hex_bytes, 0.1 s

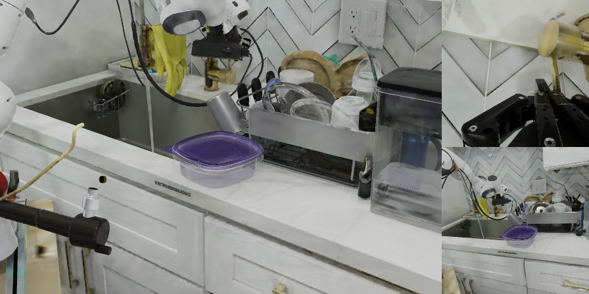R 45 441 1745, 28 71 65, -92 1 38, 0. Camera 557, 0 39 92, 100 0 0

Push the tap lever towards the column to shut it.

82B7C371D800800800FFF
